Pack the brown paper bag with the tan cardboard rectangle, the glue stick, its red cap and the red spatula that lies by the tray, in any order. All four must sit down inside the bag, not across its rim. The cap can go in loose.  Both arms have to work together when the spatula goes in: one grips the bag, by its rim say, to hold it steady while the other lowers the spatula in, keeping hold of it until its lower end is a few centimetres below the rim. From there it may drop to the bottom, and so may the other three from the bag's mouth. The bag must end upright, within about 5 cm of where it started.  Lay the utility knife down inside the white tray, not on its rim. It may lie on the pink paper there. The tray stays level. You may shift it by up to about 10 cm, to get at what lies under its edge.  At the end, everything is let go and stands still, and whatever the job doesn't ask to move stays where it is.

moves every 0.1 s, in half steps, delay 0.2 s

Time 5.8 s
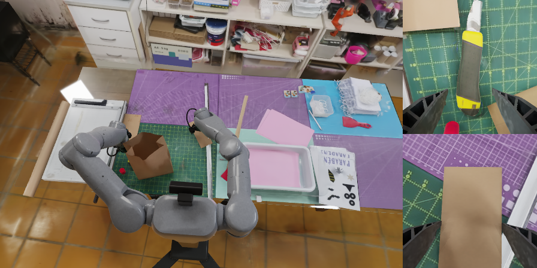C562 R501831439493596526590495542076e539735360 L405822391507600500599493486060e394697342

R500456498e514454504 L502536496
R497416494505494509490e544418501 L502522498498500500460
R501390488509488511490 L502510496498500500460
R499372472512484518490 L502502500500500500469
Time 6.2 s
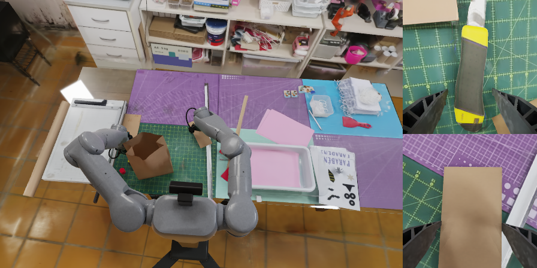C562 R500826437491596525590497543076e543730360 L405829391508600499599492486053e395701345

R495366461515480524490 L502500498500500500474
R492362453517476526490 L502500498500500500474
R494362453517476528490 L502502498500500500474
R488362450517474528490 L500480496
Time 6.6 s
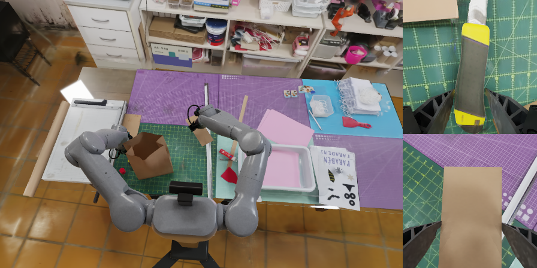C562 R498803430476592530583504555076e559712356 L405830390508600499599492486042e395702346

R486364450517474528490 L499456494
R480366447517474530490 L491422493502502498490
R476368445519474530490 L485400490504504498490
R471372442518472532490 L477380487510510497490
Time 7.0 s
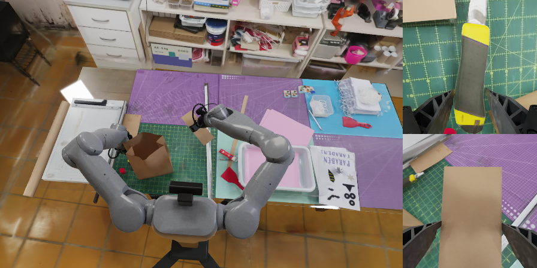C562 R494778419452582532569512571076e576701344 L405824389508600499599492486042e394698342

R465374439518472532490 L472370485517516494490e489418404
R463378439518470532490 L466368482521520492490e494422395
R459378437520468533490 L458366481521524494490
R455382436520468535490 L460366481523524493490
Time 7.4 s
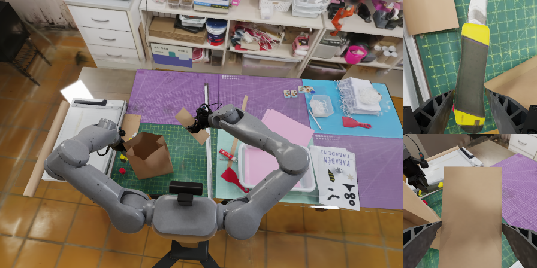C562 R487754406429565528549516586076e587699334 L400801385512599505596490475042e391684326

R451386434520468535490 L460368483525524493490
R451390434520468535490 L466366484525526493490
R450390432520466535490e506514501 L471364487525528493490
R440398432518468534490e494514515 L481362492527528493490
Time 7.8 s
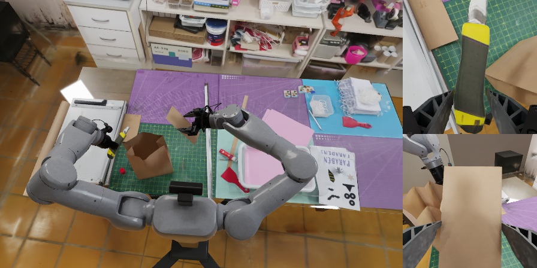C562 R477730393411542517524512596076e591700329 L393775381520597516589490455042e391674305

R429406433516468536490 L487362494529528493490
R405432434512472536490 L496372498527528493490
R388452442506476535490 L502384500525526495490
R385480450501480528490 L504414502519520496490
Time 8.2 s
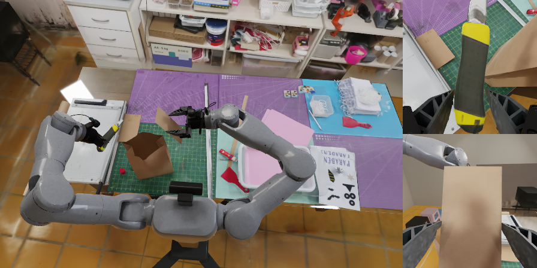C562 R464710379401516500500502600076e589702333 L391749378530591527576494435042e395670291

R392494461497484522490 L506436503514514498490
R417502472498488516490 L504468502508506499490
R438502479499492512490 L500486502
R469500490499496506490
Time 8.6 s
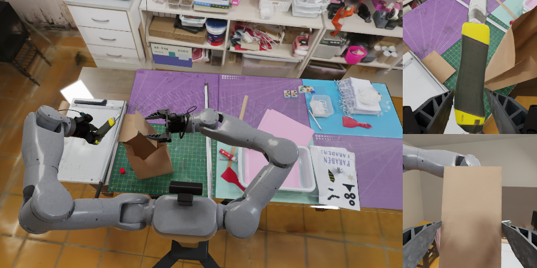C562 R443705371401497488488500599076e578704344 L393733378537587533567500426042e395670286

R489498495
R498496502
hold
hold
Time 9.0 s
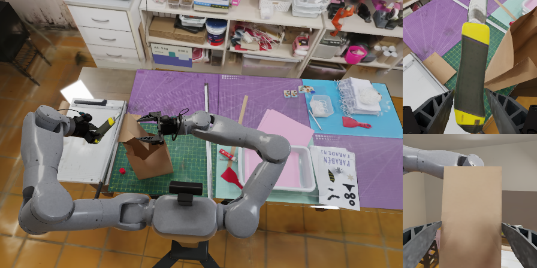C562 R437706369401493485485500599076e572705348 L393733378537587534567500425042e395670285

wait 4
R500514500500500502490
R502528500
R502550500498500504490
R502562502
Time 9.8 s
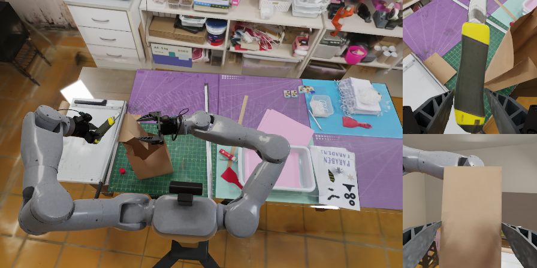C562 R437706369401492485485499599076e572706349 L392732378537587534567501425042e395670285

R500570502496500503490
R500566500
R500556500498500502490
R500542502498500502490
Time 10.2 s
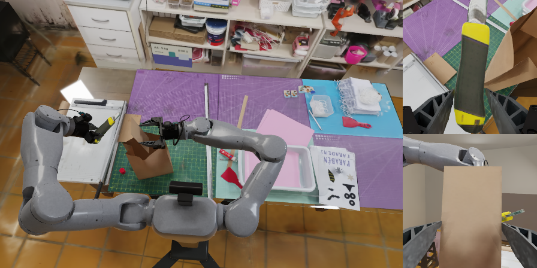C562 R438717369402489485485499599076e572712350 L392732378537587534567501425042e395670285

R500522502498502502514
R500510502498502500508
R500502500500500500506
hold
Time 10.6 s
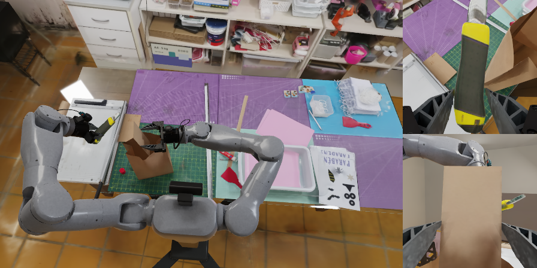C562 R438724369402487485485499599079e571715352 L392732378537587534567501425042e395670285

hold
hold
hold
hold
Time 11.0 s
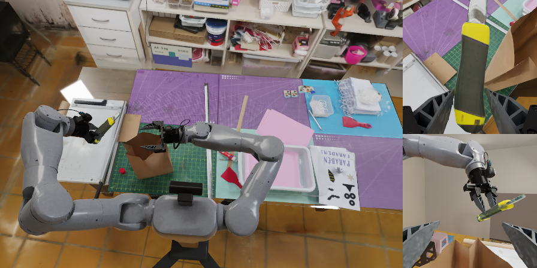C562 R438724369402487485485499599082e571715351 L392732378537587534567501425042e395670285

R520502502 L522496501498510502490
R539500507 L542490501497518506490
R571496514498502498500 L576484505495530509490
R593494517499504494500 L598482506493538511490
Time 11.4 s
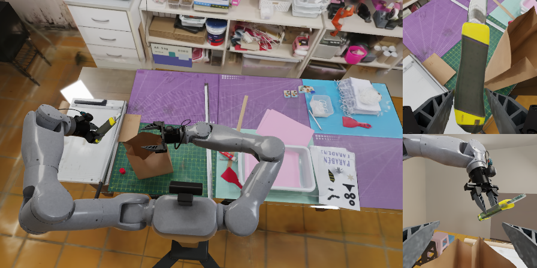C562 R440724369402487485485499599082e574715350 L395731379537587532564501423042e396669286

R614490522502508484500 L618484510491542511490
R626488523503510474500 L627488513490544513490
R630480524504514462494 L633496516490544513490
R628480523504518452494e568468399 L631500520490542513490
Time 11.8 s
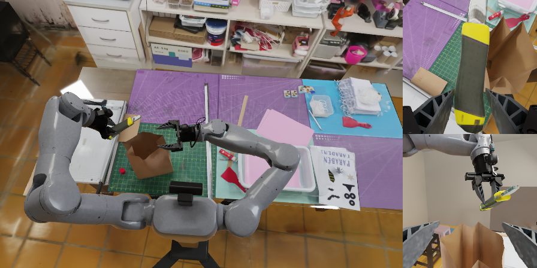C562 R458725371401496486486502599082e586713340 L414728380537591519542502409042e402665293

R625474519506520446491e551470407 L628506521491540511490e568474573
R619470518507520444495 L630508522493538511490e576480573
R615468516509518445492 L629514513493534511490
R611470517508518447495 L630516507493530509490
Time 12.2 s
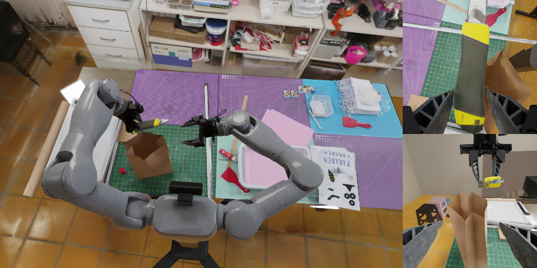C562 R483724375406534496498505600074e598706323 L440727384533594504514499401042e413660306

R597474516505516454494 L629520499493524507490
R581476512505514460500 L630524493495520507490
R557484509504510470500 L614524489497516506490
R538486504502506480500 L600522486498512504490
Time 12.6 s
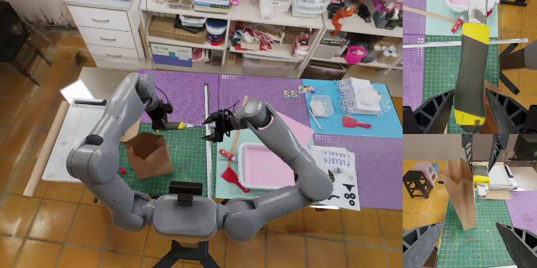C562 R504721377425566507510500600066e600699314 L466730386527596494495495400042e427658317

R510504503501504490500 L574518487498506502490
R485516504 L556514489498506502490
R471532503 L527508495
R465538504 L510504499
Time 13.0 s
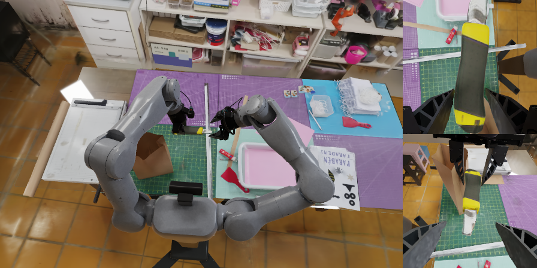C562 R510721379434574512514497599065e599696313 L484733383524597491488494401042e437658321

R468534502
R474530499e491490507
R478524499e491488505
R480524502
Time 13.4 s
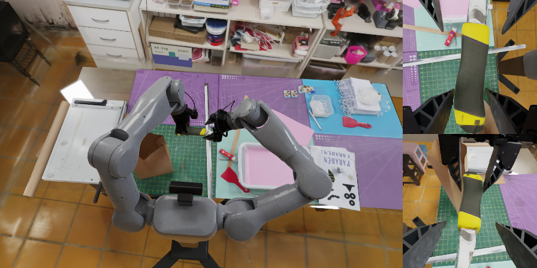C562 R504727380434574512514497599065e598696316 L487734383524597491487494401042e438658321

R486512500500498500460
R494506497500498500460
R500500498500500500460
R500500498500500500479
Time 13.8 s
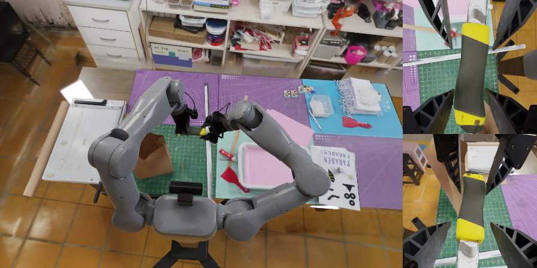C562 R501731380434574511514497599042e596695317 L487734383524597491487494401042e438658322

R500500498500500500479
R500500498500500500479
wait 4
L498498500500500500521
L498498500500500500521
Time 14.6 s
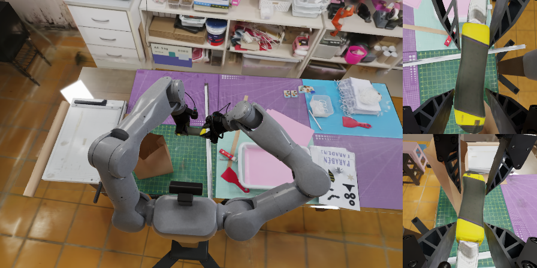C562 R501731380434574512514497599032e597695317 L487734383524597490487493401042e438658322

L500500500500500500518
hold
hold
hold
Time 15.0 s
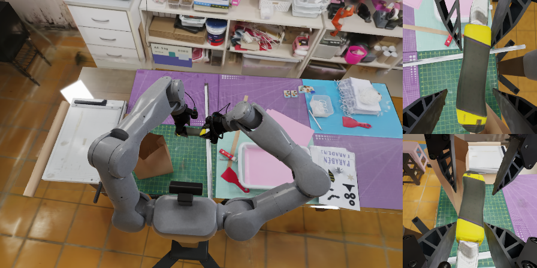C562 R501731380434574511514497599032e597695317 L487734383524597491487494401062e438658322

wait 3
R520504500 L488482503
R540510499500502502490 L475462503
R573516499501506506490 L449442508502496498500
R593522493501508506490 L429434508502492496500
R612532493499510508490 L400456498505484491500
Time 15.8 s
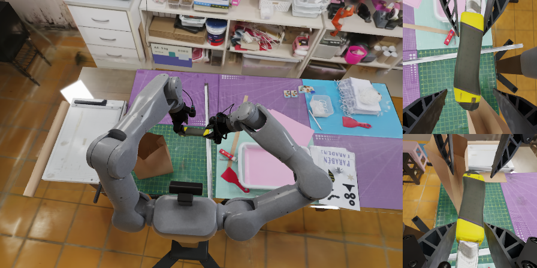C562 R507732380434574512514497599032e599698313 L483729383524597490487493401062e436658320

R620538494501510508490 L378482490506478487500
R623548497501512508490 L367500480506474485500
R619554498501512510490 L368506478506474485500
R615562500501512510490 L370508474506474485500
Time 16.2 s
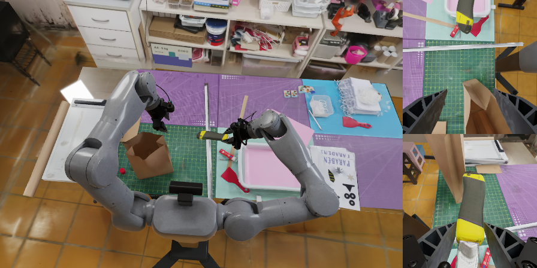C562 R529740378432572516519497598032e606710301 L462723382530595496499496400062e423658311

R613570499499512508490 L370508476506472485500
R611576499499510508490 L370508476506474485500
R607580501499510508490 L370510478506474485500
R607584501497512508490 L372516473504476486500
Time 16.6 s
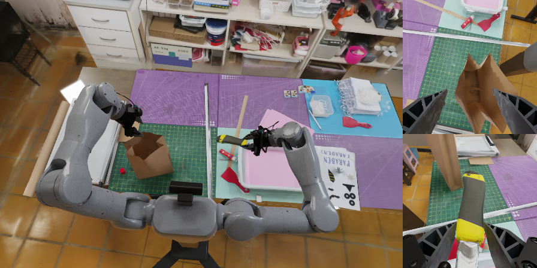C562 R552752378430568521525496597032e609723290 L435724378539592506517500402062e407662298

R607584499497510508490 L375522469503476490500
R607586499499510508490 L382536460502480496500e479520455
R605586500497510506490 L387548450500484502500e491514459
R599594500498510504490 L402572446497490510500
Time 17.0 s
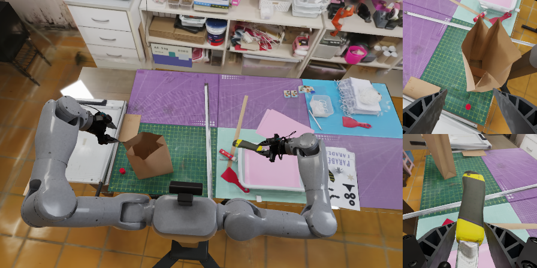C562 R573768379428564525531497595032e609727287 L410729372543589516533500406062e397668288

R593600499498508504490 L418588448496496514500
R577616497496508502490 L448610466492502515500
R565628496494506499490 L466624484492504515500e489504525
R537632492492500499490 L488634499492508513495e482506546
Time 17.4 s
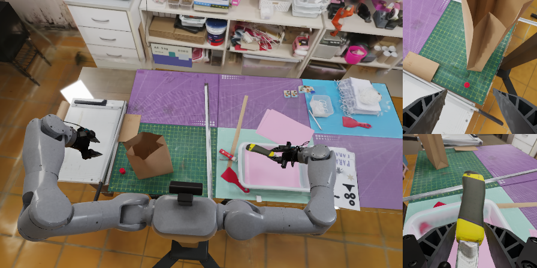C562 R592786379426560531537497593032e609725293 L390744363534592516538502408062e395671283

R522640488491498495490 L497636506490508513495
R505618489490498497490e480550568 L505638513490510513494
R502596486492498497490 L506638515490510513500
R499568494 L513636512491508509500
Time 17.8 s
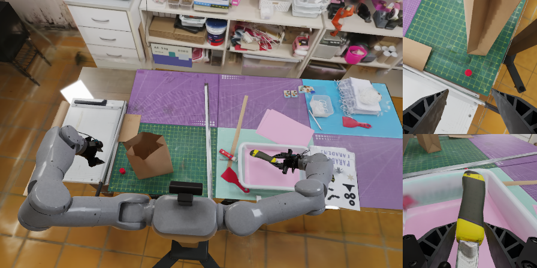C562 R600808380427560532539498592032e606726310 L386770364524596512534503406057e391673291

R497552494 L515636510493506505500
R497542496 L519626506496504503500
R496538498 L520614502
R496526498498500500521 L518586500e467564524
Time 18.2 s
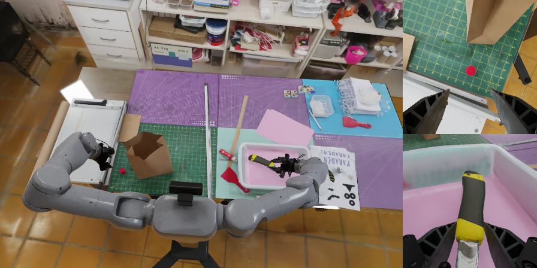C562 R601821379427561531539499592032e603734317 L387796367517598507529502404055e383682304

R496512498498500500521 L514564500e472554513
R498502500500500500517 L510530503
L504510500
hold
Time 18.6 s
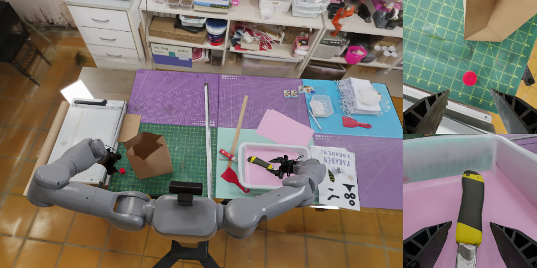C562 R600824379427561531539500592051e602738319 L390812367517598505529501404055e378693309

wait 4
R500482500 L504518500
R500460500 L506536501
R502426504 L510550499
R502402504 L510554501
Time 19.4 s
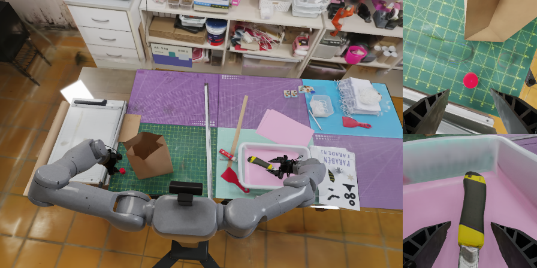C562 R600823378427562530538500593052e602735317 L390815368516598506528501404055e377696310

R480384516501504494500 L510550499
R459380525498506486500 L508544499
R416398544495508475500 L508538499
R391424553492510467500 L508536499
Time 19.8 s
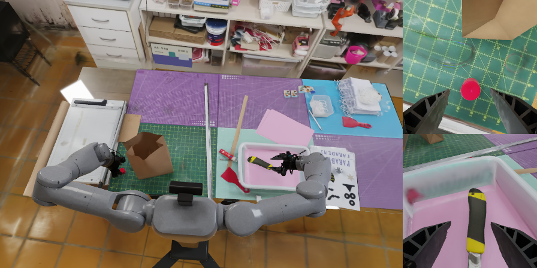C562 R598807377431567526539504592052e607724306 L392824368517598506528501404055e374704312

R371450553488508462500 L504522498498500500460
R371470549485508460500 L502508498498500500460
R370486539481504459500 L500500500500500500467
R371490537479504457500e462434620 L500500498500500500481
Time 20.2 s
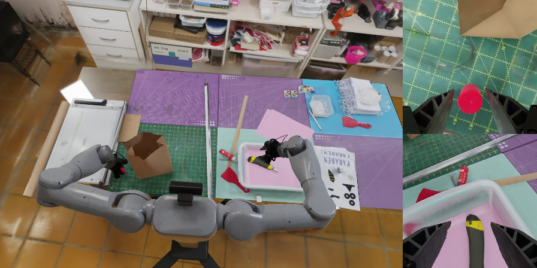C562 R578797386453585524549503587052e608720298 L393830369517598506528501404036e372710313

R377520532478502461500e446452633 L500500498500500500481
R378548528481500470500 L500500498500500500481
R410574513486498480500
R435582508493496491500
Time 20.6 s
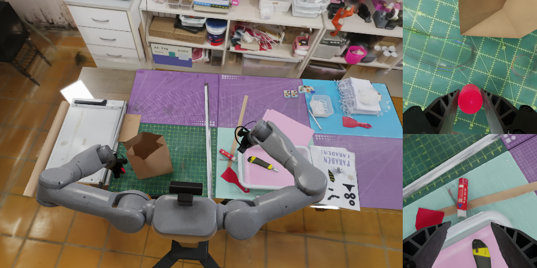C562 R555797395479597514555500583052e601710318 L393830369517598506528501404029e372710313

R462574501
R472556499e474506535
R486528498e482494520
R500508500
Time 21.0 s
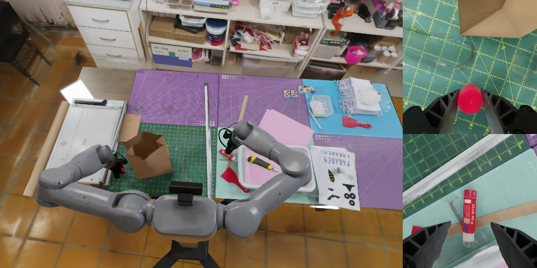C562 R543811397485598510555500584052e593712333 L393830368516598506528501404029e372710312

hold
hold
hold
hold
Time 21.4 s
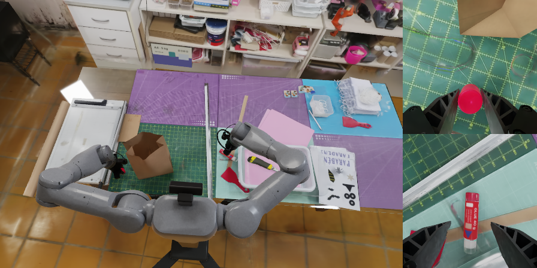C562 R542813397485598510555500584052e591712335 L393830368516598506528501404029e373709312

R498518502 L498480500
R496536503500502500500 L494460499
R494552501 L490428501
R492558501500504500500 L486408496500500498490
R492552499 L489386495505498495490
R492544497e481510522 L493376491507494493490
